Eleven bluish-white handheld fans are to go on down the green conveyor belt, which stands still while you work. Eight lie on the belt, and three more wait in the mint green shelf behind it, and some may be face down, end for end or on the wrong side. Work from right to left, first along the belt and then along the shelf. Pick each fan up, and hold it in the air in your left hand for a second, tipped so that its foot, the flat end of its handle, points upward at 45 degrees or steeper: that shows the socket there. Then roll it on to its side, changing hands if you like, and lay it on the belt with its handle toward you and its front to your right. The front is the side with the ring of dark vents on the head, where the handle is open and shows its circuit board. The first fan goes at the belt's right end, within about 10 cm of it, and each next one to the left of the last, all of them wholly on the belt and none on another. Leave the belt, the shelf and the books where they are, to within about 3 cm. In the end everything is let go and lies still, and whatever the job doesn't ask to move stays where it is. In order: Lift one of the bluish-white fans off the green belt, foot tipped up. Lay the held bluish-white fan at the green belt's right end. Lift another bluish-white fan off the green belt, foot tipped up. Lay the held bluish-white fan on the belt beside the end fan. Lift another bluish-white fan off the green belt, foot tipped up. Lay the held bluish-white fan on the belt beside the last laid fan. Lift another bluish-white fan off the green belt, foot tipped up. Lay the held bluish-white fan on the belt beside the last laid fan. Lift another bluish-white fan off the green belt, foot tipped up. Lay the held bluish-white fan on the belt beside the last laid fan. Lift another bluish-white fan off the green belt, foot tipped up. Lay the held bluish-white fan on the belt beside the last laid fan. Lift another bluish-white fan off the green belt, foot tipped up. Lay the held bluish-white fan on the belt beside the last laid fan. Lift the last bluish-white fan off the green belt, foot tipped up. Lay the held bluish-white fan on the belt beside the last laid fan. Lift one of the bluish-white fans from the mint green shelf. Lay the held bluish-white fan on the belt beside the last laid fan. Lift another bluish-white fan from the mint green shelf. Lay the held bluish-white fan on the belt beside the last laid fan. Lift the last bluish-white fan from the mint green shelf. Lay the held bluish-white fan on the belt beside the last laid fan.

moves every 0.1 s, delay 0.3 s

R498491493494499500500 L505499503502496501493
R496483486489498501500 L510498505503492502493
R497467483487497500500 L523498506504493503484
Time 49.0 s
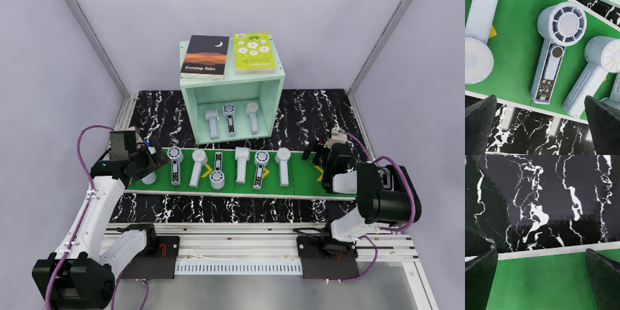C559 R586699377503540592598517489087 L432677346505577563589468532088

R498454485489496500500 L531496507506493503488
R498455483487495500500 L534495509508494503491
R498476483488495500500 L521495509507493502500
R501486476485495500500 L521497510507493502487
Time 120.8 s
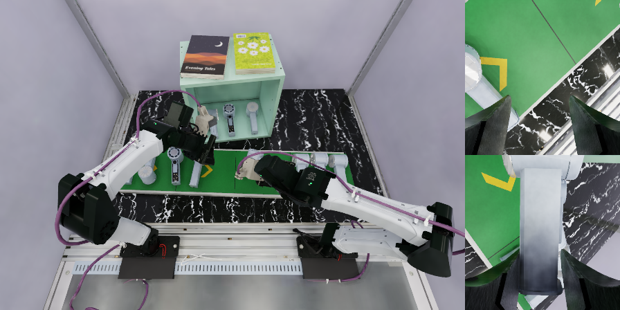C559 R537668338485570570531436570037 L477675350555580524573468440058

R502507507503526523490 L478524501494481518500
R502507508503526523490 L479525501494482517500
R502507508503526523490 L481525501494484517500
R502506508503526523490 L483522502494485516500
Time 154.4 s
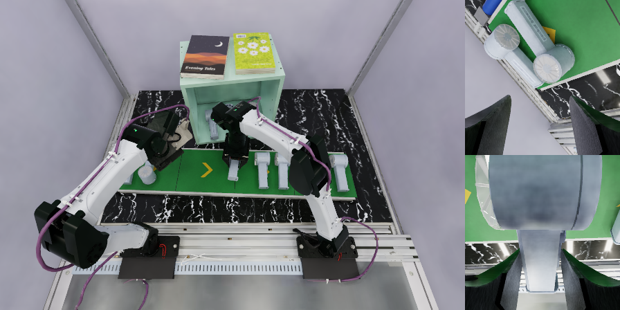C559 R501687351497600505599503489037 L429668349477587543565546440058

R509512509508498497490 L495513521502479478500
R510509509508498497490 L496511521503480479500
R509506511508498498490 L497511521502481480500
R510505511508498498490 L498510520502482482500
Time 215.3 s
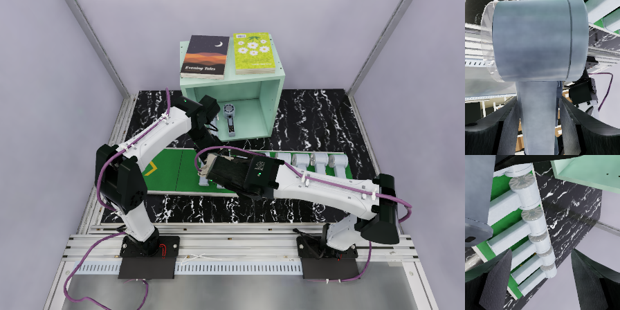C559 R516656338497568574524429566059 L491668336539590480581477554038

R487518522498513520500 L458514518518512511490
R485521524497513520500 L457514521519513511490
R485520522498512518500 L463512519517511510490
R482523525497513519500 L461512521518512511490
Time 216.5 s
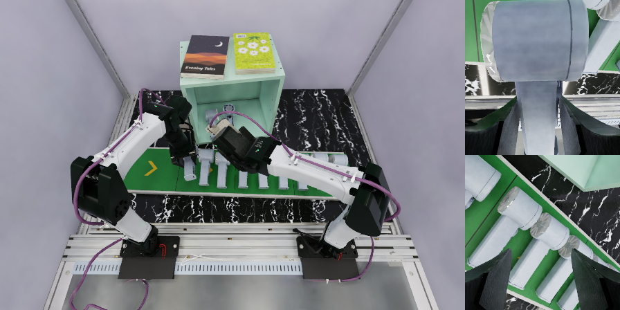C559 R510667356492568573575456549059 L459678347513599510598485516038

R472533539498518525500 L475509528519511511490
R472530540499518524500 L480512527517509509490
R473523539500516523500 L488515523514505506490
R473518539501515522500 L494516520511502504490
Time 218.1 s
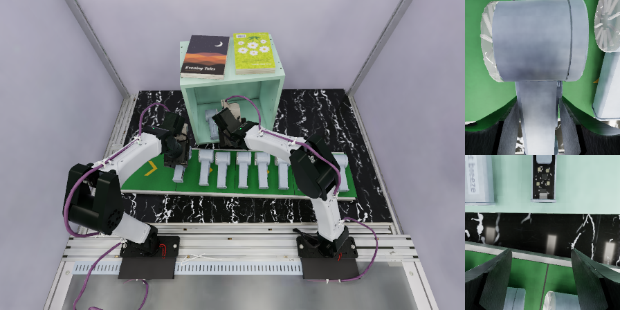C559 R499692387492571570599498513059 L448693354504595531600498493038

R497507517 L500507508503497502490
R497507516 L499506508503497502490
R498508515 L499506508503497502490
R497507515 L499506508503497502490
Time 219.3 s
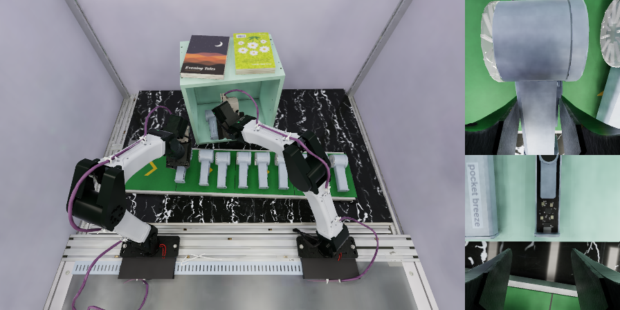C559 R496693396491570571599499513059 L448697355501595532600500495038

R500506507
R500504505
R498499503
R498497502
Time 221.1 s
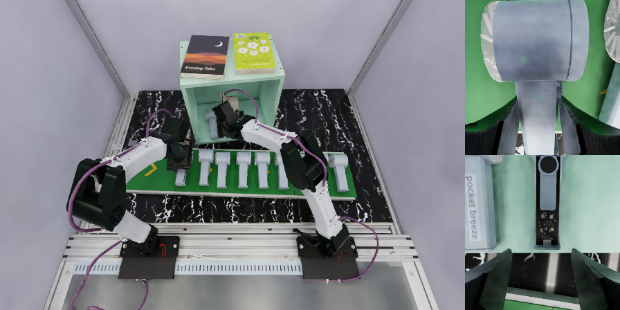C559 R496696400491569572599500512059 L449701352501595530600501494038

R499513510 L508501512507499496490
R498509507 L508501512506499496490
R498507504499500500460 L508500512506499496522
R499506502499500500460 L508500512506499496522
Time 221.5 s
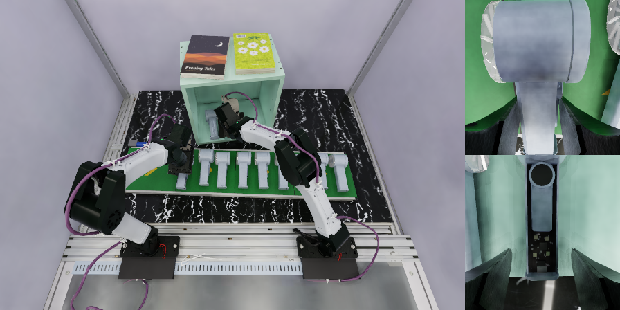C559 R497703405493569572599499512059 L449702351500594533600502494037

R501506500498500499460 L508500512506499496521
R502507498498500499471 L506499509504500497500
R502507498498500499471 L504500504
R502506499498500499471 L502500501
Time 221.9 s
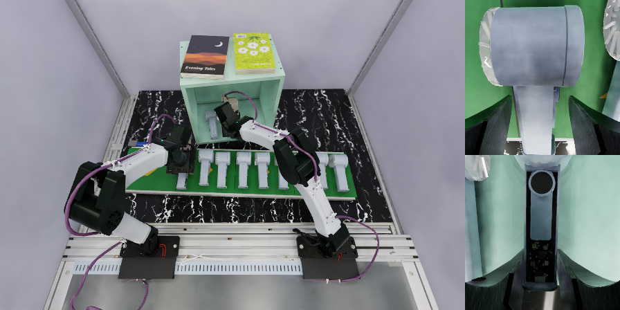C559 R496704407492568572599499512030 L450703352501593536600501495057

R504501490498502499490 L499492491495499500500
R506495482499504500490 L497484481491499501500
R509488469498504499490 L499470479489498499500
R513481458498504499490 L502456484491497497500
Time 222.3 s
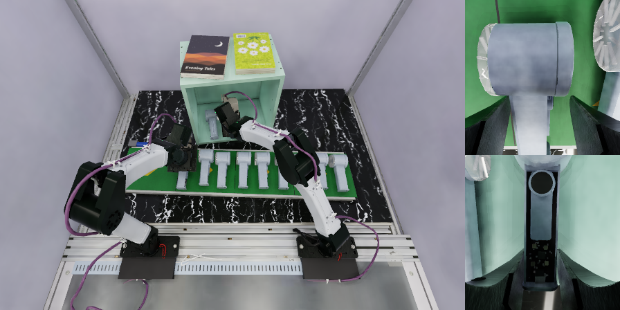C559 R496704407492568572599499512030 L451702354502592539600499495058

R515473448497503498490 L506446488493497495500
R509473458499503498490 L503457489495497497500
R507465463500502501490 L504468485491496495500
R508458468502503504490 L506477482488494494500
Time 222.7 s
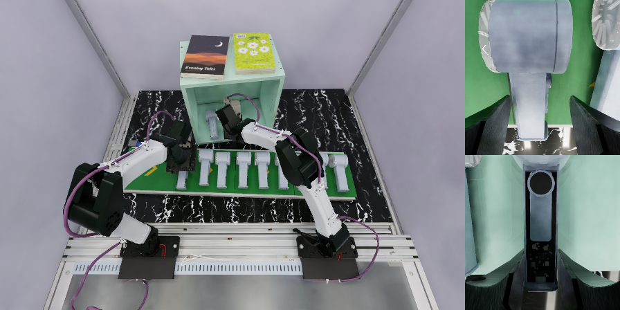C559 R499704401494570571600499510030 L452697351503595532600498497058

R515453463502504506490 L510477483486493491500
R512454469502504506490 L509480488488493492500
R511451471502504508490 L508484487487493492507
R514454472500504510490 L507486485485493492507
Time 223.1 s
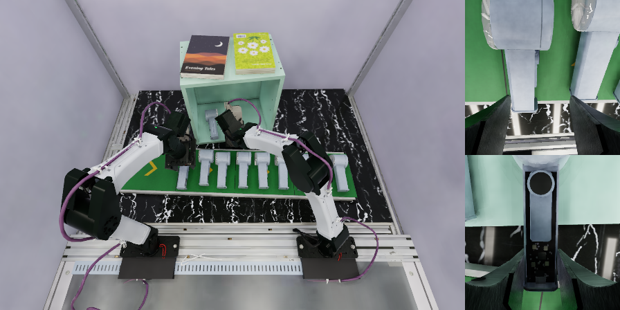C559 R501700390495573568599498510030 L454687349508596528600492501058

R521458467497504510490 L508484485484492491506
R519465471497503508490 L507485488487494493500
R517462471495504510490 L508484488487494492500
R519464470493505511490 L508484486486493492500
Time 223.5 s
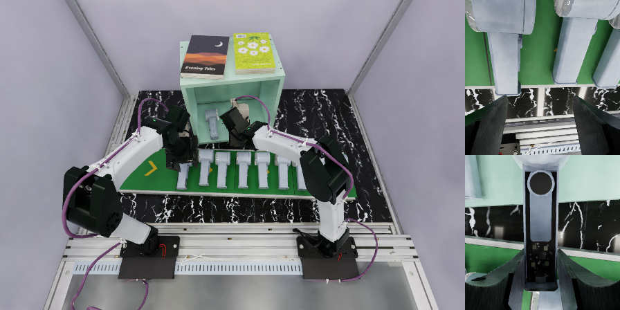C559 R505689383492573568600504507030 L458683347514597520598484507065

R523464464490506512490 L510482486484492490500
R521470468491505510490 L507484488487494492500
R517470464489505511490 L509482487485493491500
R513472460486505512490 L511480485483493490500
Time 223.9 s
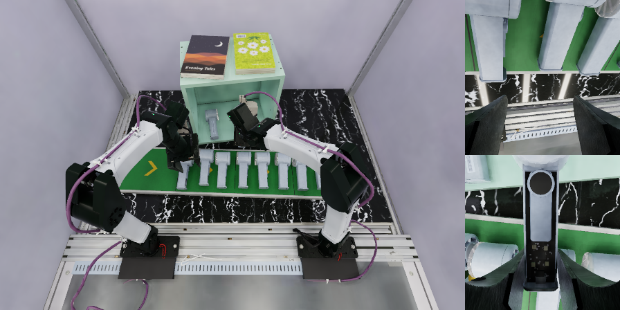C559 R509680376487575564599513505030 L461680345521597512596478514065

R511475459485505511490 L512479486483493489500
R507469456483505513490 L515476485481492488500
R502463455482505515490 L516473482480491486500
R500465463486504514490 L513476484482492488500
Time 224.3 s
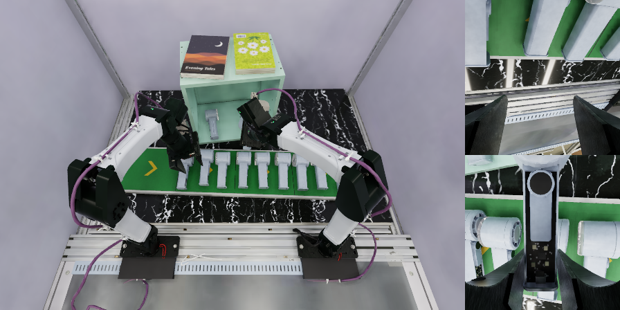C559 R513673368483581556598522499030 L464677344528596503593472523065

R497466460484504514490 L515474484481492487500
R495469456481505514490 L518471483479491486500
R491469453478505514490 L522467484476490483500
R489469451477505514490 L523464483475489482500
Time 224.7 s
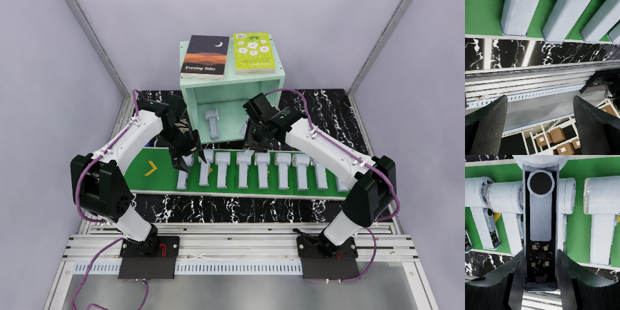C559 R513667358476587543595531491030 L469672341539592494588465533065

R488472451477504513490 L524462483474489481500
R488475452477503512490 L525460484473489481500
R487478455478503511490 L526458485473489480500
R486479456479502510490 L526457487473489480500
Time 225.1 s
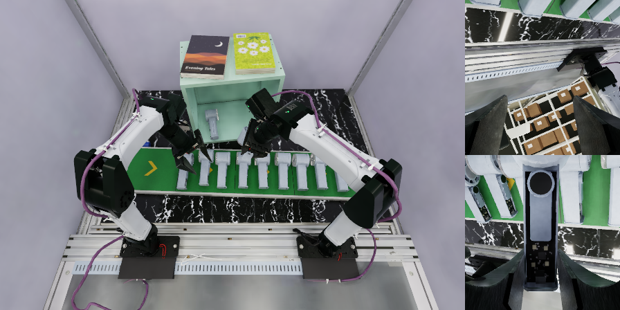C559 R511661348468590528590538480030 L475666339551584483580461546065

R485482459481501509490 L524460489476491481500
R485484461481501509490 L523463492479492483500
R485486465482501508490 L519472495485494487500
R486487467483501507490 L515481495490496492500
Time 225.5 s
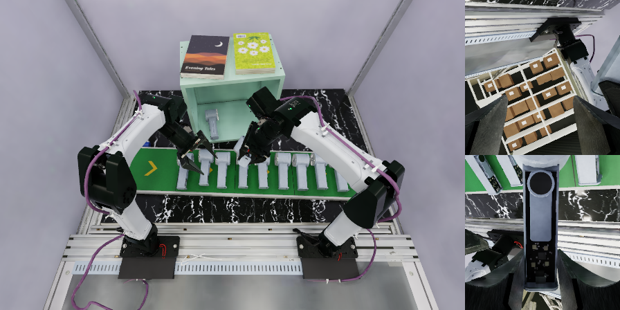C559 R507656340460591513586542470030 L482659336566570473569459560065

R486488469485500506490 L511487492493499495500
R486489471485500506490 L508492490494500497500
R487491472486500505490 L505492490495501497500
R488492474486500505490 L503492491495500497500
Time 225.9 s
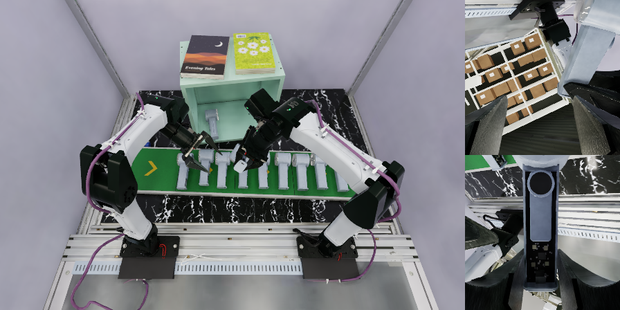C559 R504654333455589502582543463030 L486655335573561470562460568065

R491493478489500504490 L502491493495500497500
R492494479489499503490 L501491494495499497500
R493495480490499503490 L501490493495500497500
R494496480490499502490 L501490493495500497500
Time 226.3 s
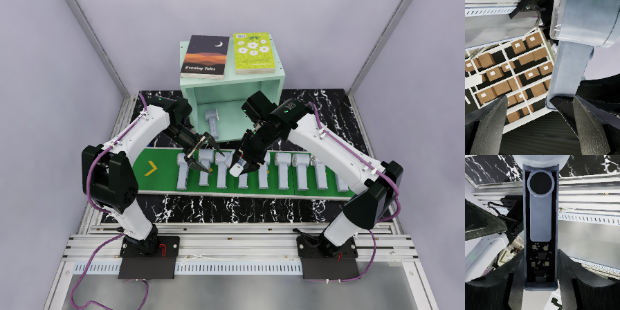C559 R501652329451587495580543458030 L488655334573561469563460567065

R494496479490499502490 L500491493495500497500
R493496478490499502490 L500493494496500498500
R495497480491499502490 L500495496
R496498481491498501490 L499497497
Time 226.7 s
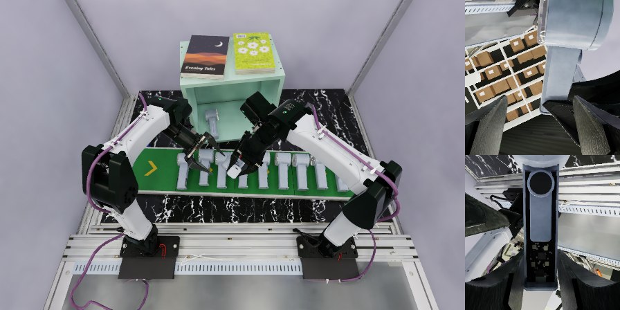C559 R499651327449586492579543456030 L488654334573560468562460568065

R498500482492498501490 L499498499
R498501483493498500490
R499501484493498500490
R499501484493498500490
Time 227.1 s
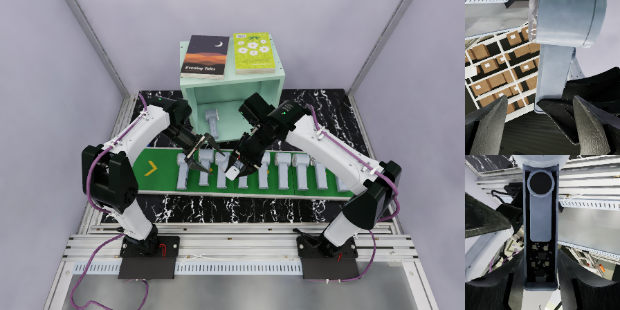C559 R498650325448585489578542455030 L488653333574557466561462570065

R500501485494498500490
R500501485494498500490
R500501485494498500490
R500501486494498500490
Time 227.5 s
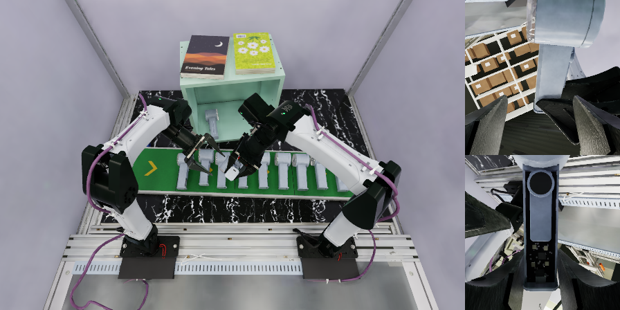C559 R498650325448585489578542455030 L488653332574557465561463570065

R501502489495499499490
R502501493497500499490
R502501497
hold
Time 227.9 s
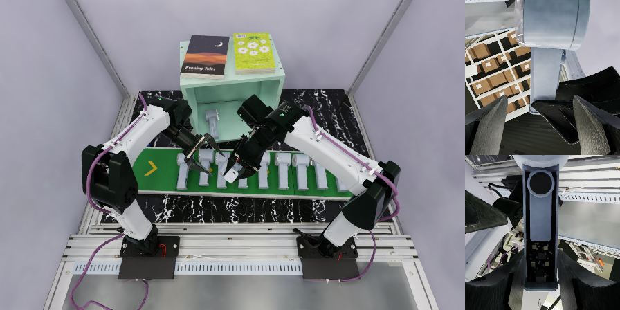C559 R497650322447584485579541454030 L488653332574557465561462569065

hold
R500498501
R500498501
R500498501
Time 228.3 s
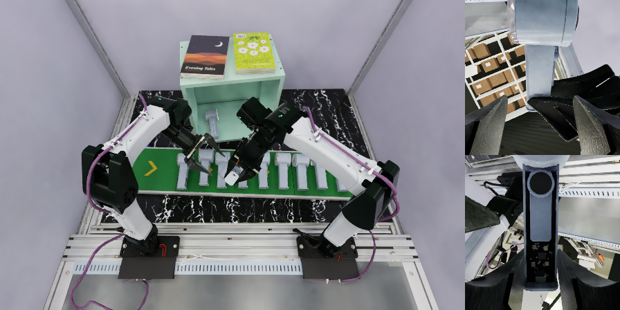C559 R497651321449584483579539453030 L488653332574557465561462569065

R500498501
R500498501
R500498501
R500498501
R500498501
R500498501 L507505501502499499500
R500498501 L514509503503499497500
R500498501 L521514498503499497500
R500498501 L525519490
R500498501 L524518486497500499500
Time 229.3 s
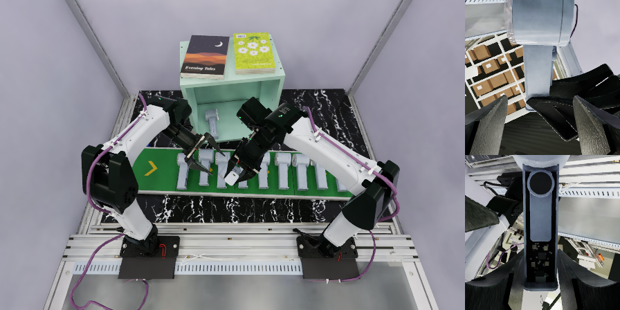C559 R497651321449584483579539453030 L488653333575558467561460569065

R500498501 L521514487497499499500
R500498500 L517510491497499499500
R500498500 L513509491497498499500
L510507492497499499500
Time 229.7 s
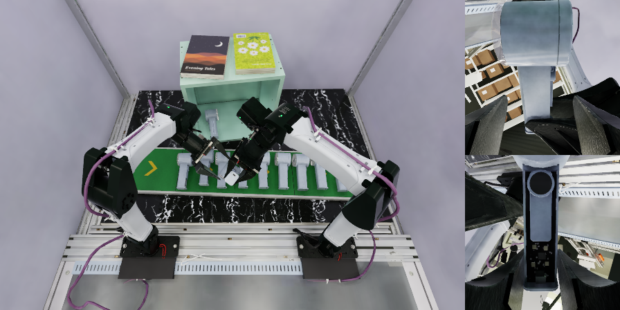C559 R497651321449584483579539453030 L495657330575558467562458566065

L508507491496499500500
L505505491496500500460
L502505491496501500460
L500504492496500500460
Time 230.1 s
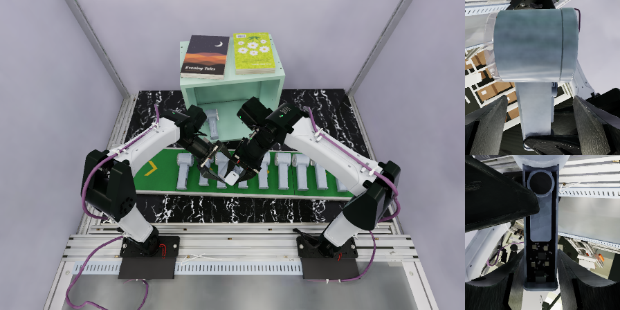C559 R497651321448584483579539453030 L498659329575558467562458566065

L501502493497500499463
L501503493497500499463
L501503493497500499463
R499500500499500501529 L501503493497500499490
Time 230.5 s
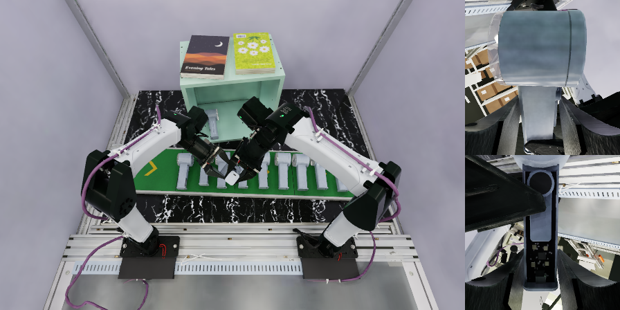C559 R498651321448584484579539453030 L499660328574558467562459567038

R499500501500500501529 L501502494497500499490
R499500502500500501528 L501502496497501499490
R500500502 L502499499
L502497500
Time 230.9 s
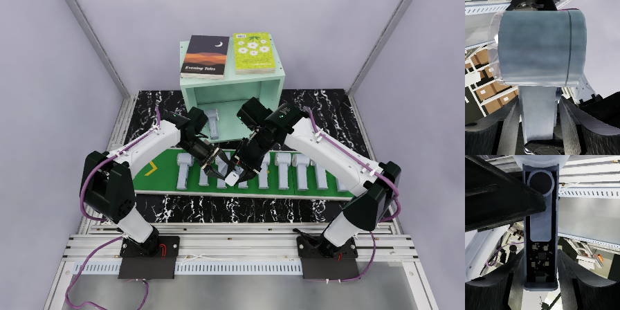C559 R497651320449584483579539454042 L499660327574558467562459567038

L502497501
L502497501
R512498503499498498500 L501498501
R522495506499496496500
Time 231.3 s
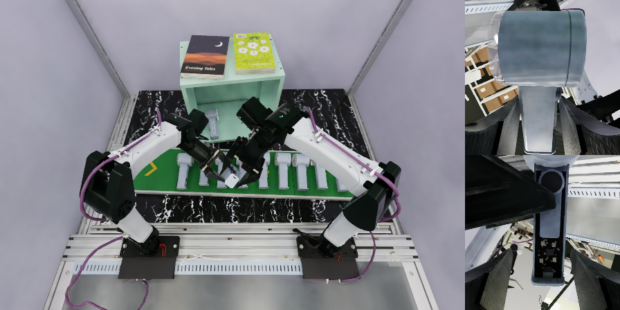C559 R497650321448584484579540454058 L499661326574558466562460567038

R528494519502496495500
R530497529504496493500
R528504534505496491500
R519518538509497490500 L501500502
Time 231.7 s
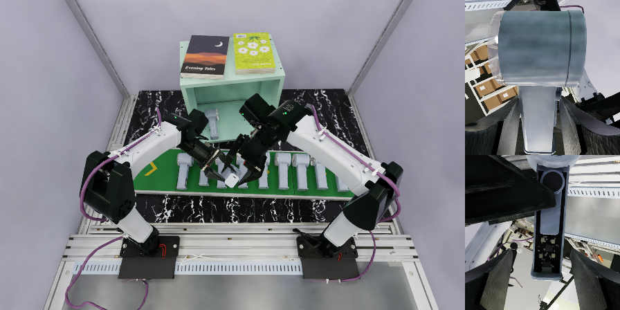C559 R499648322447583485579542455058 L499660326575556465562460567038

R511527540514498489500
R505528533513498490500
R501530539518498489500
R499534545521498488500
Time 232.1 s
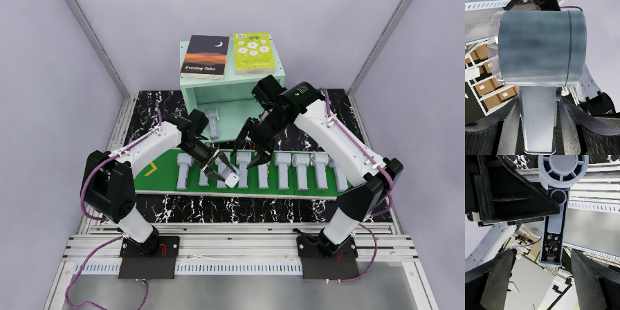C559 R505644333448585492580545459058 L499661326575556465562460568038

R497537550525498486500
R495539552527498484500
R492542550527497483500 L488504499504503504490
R490545549527497482500 L476507498508507508490
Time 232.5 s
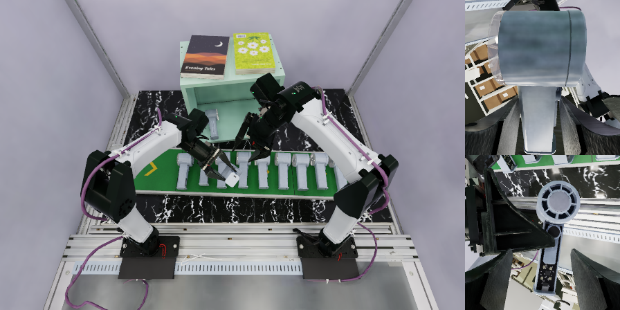C559 R506649342454589505583545467058 L499660326575556465562459567038

R490545546526498482500 L463511503512510512490
R490543545525498483500 L452517508515510515490
R492535538521499485500 L454520508513509515490
R491534536521499486500 L451522508513510517490
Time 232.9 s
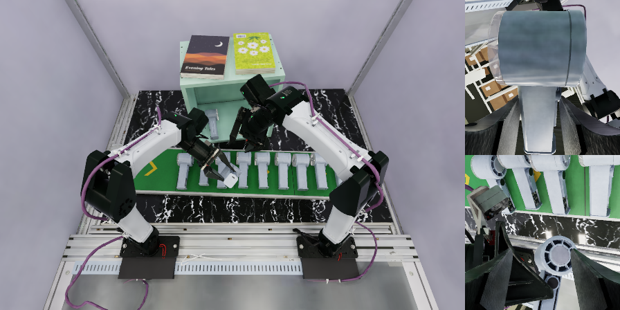C559 R503655354462589526588543481058 L497659326574558465564457563038

R490534535521499485500 L450522508514510518490
R491534530519499486500 L454520509513509517490
R488535531520499485500 L451520512514509517490
R487536532521499485500 L449520513515509518490
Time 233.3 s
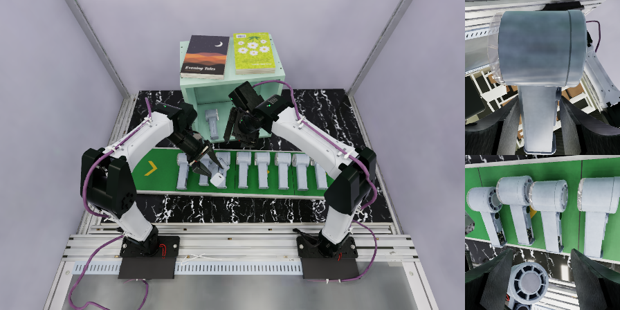C559 R500661362470585543592537491058 L487662331566568469571454553038

R489532529519500486500 L455519512513509517490
R486534528520500486500 L453520514515509518490
R485534528521500485500 L452520516516509519490
R488531525519500486500 L457517514514507517490
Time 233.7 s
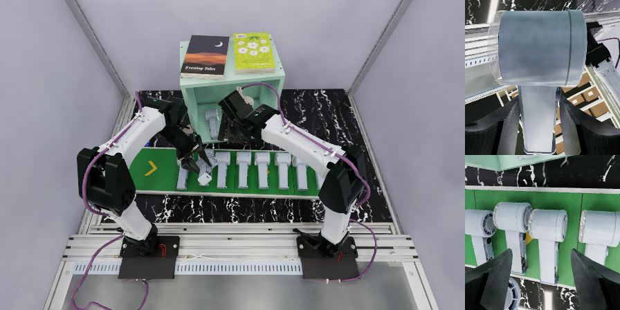C559 R495667369475579556595530500058 L476665336558578477579454541038

R486532524519500486500 L453517518516507518490
R486533523519500486500 L450517520518508519490
R490528520517501487500 L456514518517507517490
R489531517516500487500 L452514519519508519490
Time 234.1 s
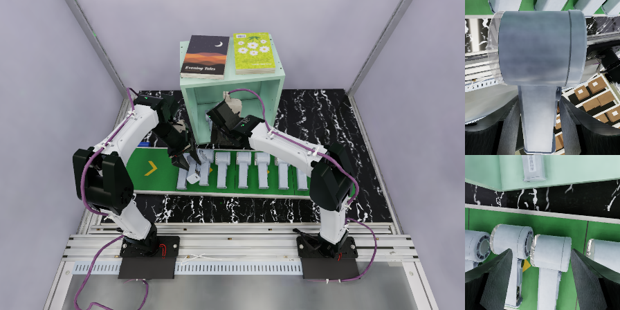C559 R489673374480572567597521507058 L466669340548586483585458531038

R488531515516500487500 L450513519520508520490
R492527514513501489500 L456511515517507518490
R492530515511501489500 L452512514518507519490
R494530516510501489500 L449514514518507521490
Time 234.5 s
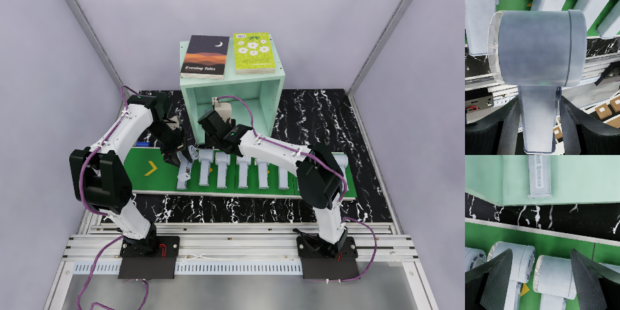C559 R484678378482563575598513512058 L457673346538592492591464521038

R494529519508500490500 L446516515519507522490
R493527520506500492500 L445513517520507523490
R493520521505500494500 L447511518520506523490
R495513523505501496500 L450510518519506522490
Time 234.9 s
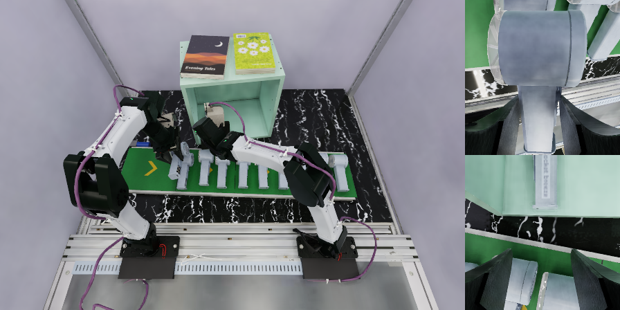C559 R480685381484558580599505516058 L448676350528596504595472509038

R498511524504502497500 L453509517518505521490
R501512523503502497500 L455509517517504520490
R504513524502503497500 L462512515515502518490
R504514523501503497500 L468514513513501516490
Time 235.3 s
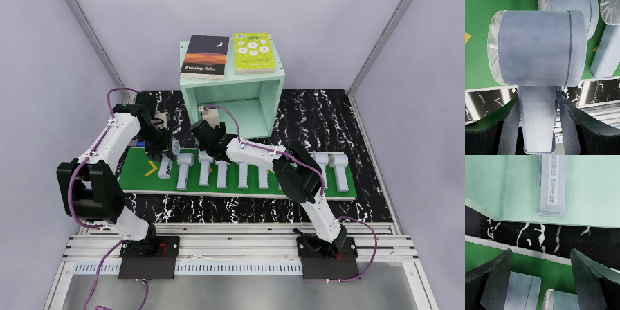C559 R477690384484557580598501519058 L437680354517597517599483499038

R503514521501502497500 L476517510511499513490
R503515518501502496500 L481517507509497510490
R504517515500502496500 L484516506508496509490
R505518514500502496500 L487513506507496508490
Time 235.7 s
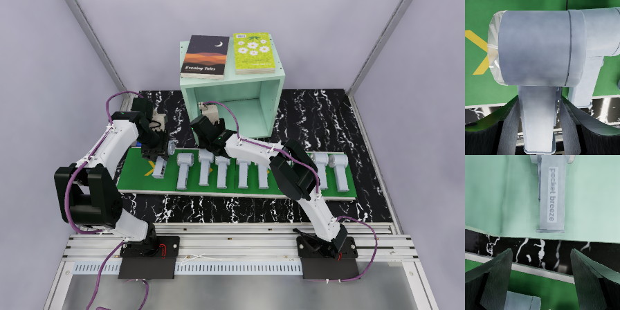C559 R476690390485556581598501518058 L432684356510596525599492493038

R505517514500502496500 L488512506507496508490
R506516514501503496500 L488511505506496508490
R506515512501503496500 L488512504505496508490
R507515508500503496500 L489512503505496508490
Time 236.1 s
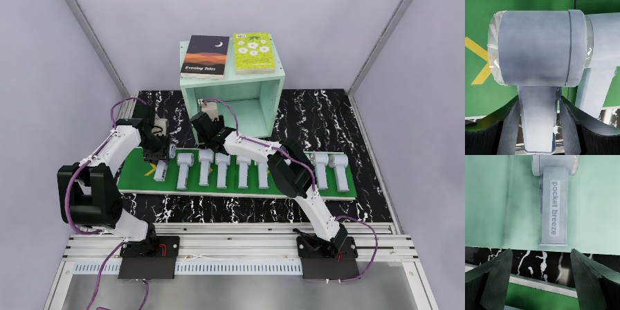C559 R475690394484555582598502518058 L431690356509596527600493493038

R507515506500503496500 L489509503504496508490
R507514506500503496500 L489510502504496508490
R507515505500503496500 L489509503503495508490
R507515505500502495500 L488509502503495508490
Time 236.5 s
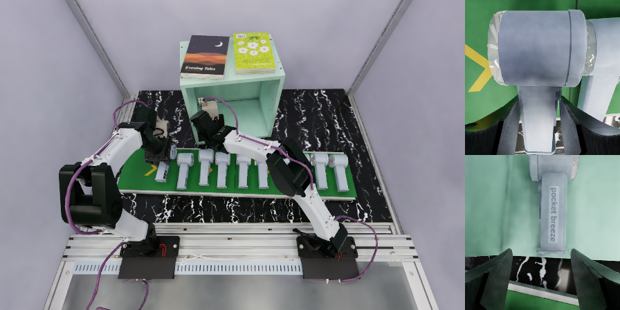C559 R475690396484555582598502517058 L432693356509596528599493492038

R507515504500502495500 L488510499502495508490
R506509504501502496500 L488511497501496508490
R505501503501502498500 L488512495500496508490
R502496502 L488510497500496508490
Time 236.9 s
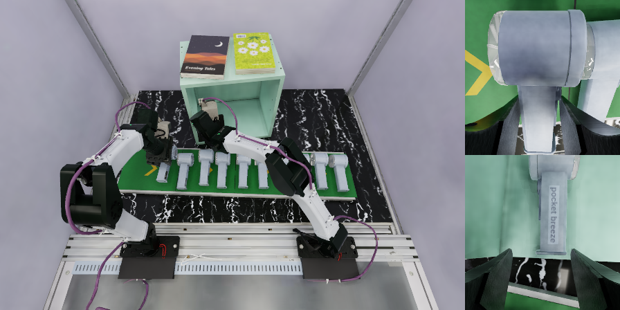C559 R475693396485556582599501517058 L432694356509595529599493492038

R501494501 L488508499501496508490
R500496501 L487507500501496508490
R500497500 L487507500501496508490
R500498499 L487507499501496508490
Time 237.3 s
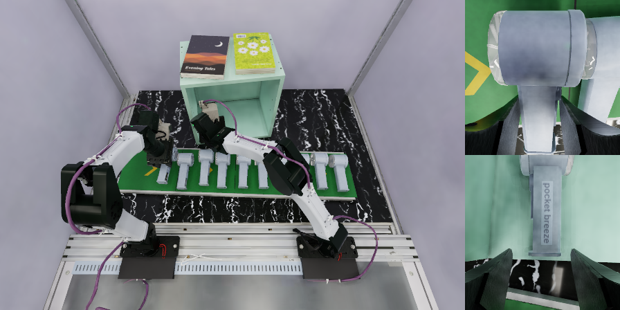C559 R477695397488556582599498516058 L432695355509596528599493492038

R500498499 L487507500501496508490
R500498499 L488507499501496507490
R500498499 L490504500501497506490
R500498499 L493501501501498504490
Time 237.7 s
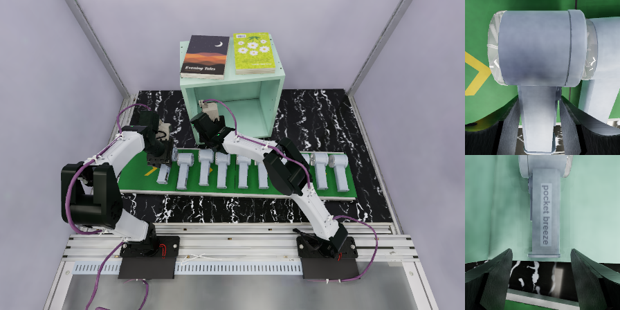C559 R477695397488556582599498515058 L432696355508596528600494492038

L495499502501499503490
R500498499 L498499501
R500498500
R500498499
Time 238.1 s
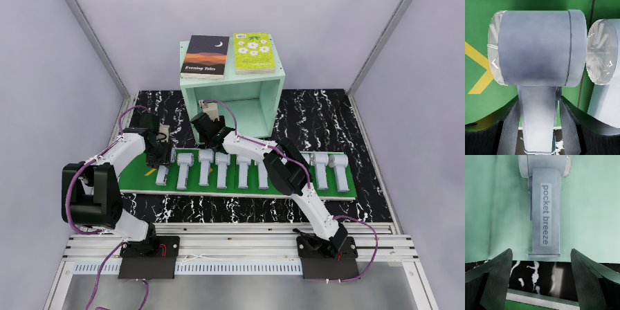C559 R477695397488556582599498515058 L430697355502596528600499495038

hold
R498505506501499501500 L502502501
R496511512501498502500 L503505503501501499490
R496519518500499501500 L503507504
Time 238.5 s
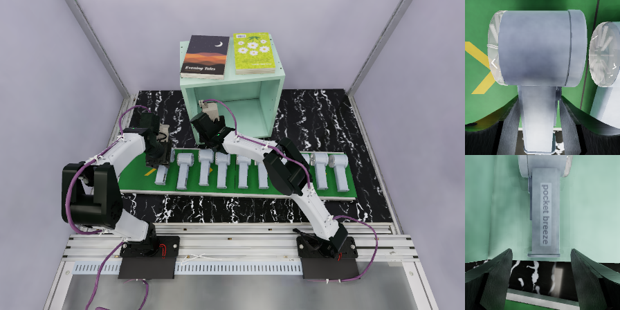C559 R477695397488556582599498515058 L429697355501596529600500495038

R495526523 L503509504
R494531521 L502509503
R495534515 L502509502
R494528510 L501507501
R491519510 L501505500
